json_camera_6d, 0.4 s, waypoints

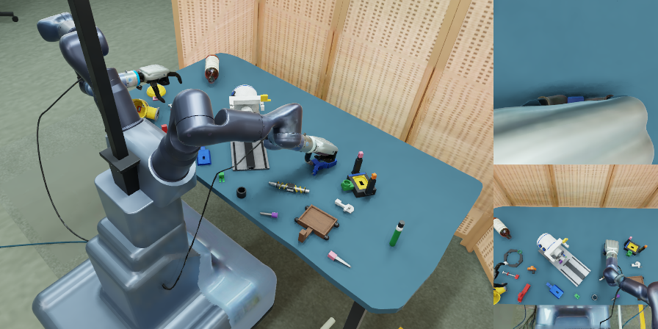R 246 -9 1437, -19 48 85, 85 -35 39, 19, tips -10 94 115, -27 111 146, -30 77 98, -43 78 81, -58 81 72. L -296 -286 1550, 56 63 53, 57 -76 31, 95, tips -1 68 140, 11 148 149, 17 78 90, 32 83 76, 51 85 69. Camera 994, 1 -72 -69
{"right": {"position": [0.246, -0.009, 1.437], "rotation": [-0.488, -0.803, 0.343, 0.851, -0.350, 0.391], "gripper": 0.019, "thumb": [-0.010, 0.094, 0.115], "index": [-0.027, 0.111, 0.146], "middle": [-0.030, 0.077, 0.098], "ring": [-0.043, 0.078, 0.081], "little": [-0.058, 0.081, 0.072]}, "left": {"position": [-0.296, -0.286, 1.550], "rotation": [-0.600, -0.127, 0.790, 0.569, -0.762, 0.309], "gripper": 0.095, "thumb": [-0.001, 0.068, 0.140], "index": [0.011, 0.148, 0.149], "middle": [0.017, 0.078, 0.090], "ring": [0.032, 0.083, 0.076], "little": [0.051, 0.085, 0.069]}}

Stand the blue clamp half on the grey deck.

{"right": {"position": [0.233, -0.025, 1.419], "rotation": [-0.465, -0.809, 0.359, 0.867, -0.334, 0.371], "gripper": 0.000, "thumb": [-0.010, 0.094, 0.115], "index": [-0.027, 0.111, 0.146], "middle": [-0.030, 0.077, 0.098], "ring": [-0.043, 0.078, 0.081], "little": [-0.058, 0.081, 0.072]}, "left": {"position": [-0.296, -0.286, 1.550], "rotation": [-0.600, -0.127, 0.790, 0.569, -0.762, 0.309], "gripper": 0.094, "thumb": [-0.001, 0.068, 0.140], "index": [0.011, 0.148, 0.149], "middle": [0.017, 0.078, 0.090], "ring": [0.032, 0.083, 0.076], "little": [0.051, 0.085, 0.069]}}
